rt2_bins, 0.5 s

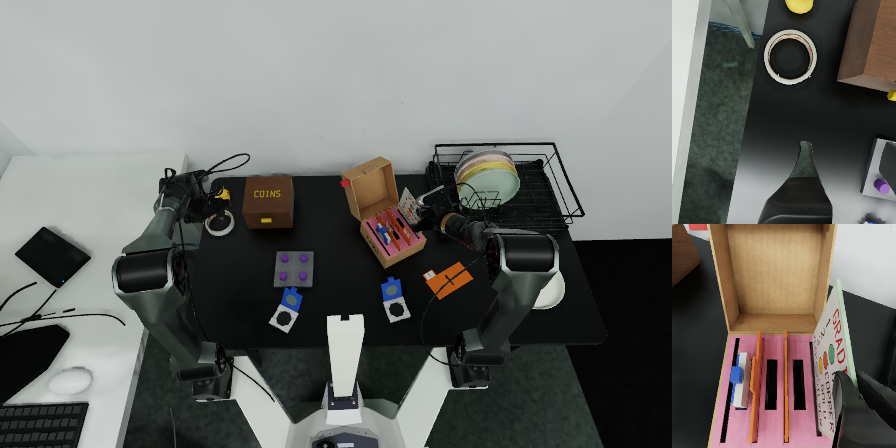R 401 -247 173, 69 33 -64, 43 -90 0, 3. L 388 333 213, 26 0 -97, 16 -99 4, 51. Camera -167 10 1078, 51 -2 -86, -5 -100 -1

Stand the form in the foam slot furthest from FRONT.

0 128 129 122 128 128 128 255 128 128 128 128 128 128 128
